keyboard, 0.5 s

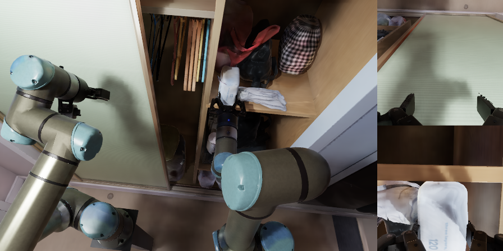R 172 736 586, 11 0 99, -99 1 11, 61. L -316 647 497, 4 88 47, -100 0 8, 88. Camera 1578, 2 86 51, 100 -2 0

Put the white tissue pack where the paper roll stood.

R> r2 s14 z20
